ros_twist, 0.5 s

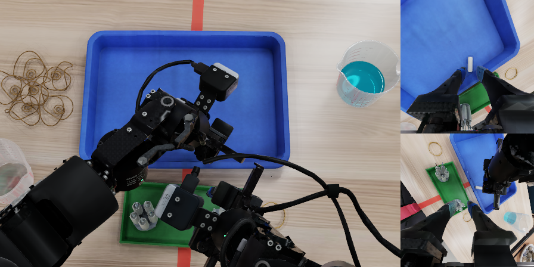R 211 -37 131, 46 34 -82, 86 -39 32, 22. L 336 -34 56, 23 -27 -94, -52 -85 12, 21. Camera 53 -39 900, 32 2 -95, 7 -100 0

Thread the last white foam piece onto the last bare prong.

right_twist: {linear: {x: 0.012, y: 0.031, z: 0.014}, angular: {x: 0.11, y: -0.64, z: 0.07}}
right_gripper: {position: 0.021}
left_twist: {linear: {x: -0.003, y: -0.001, z: -0.035}, angular: {x: 0.00, y: 0.02, z: 0.00}}
left_gripper: {position: 0.020}
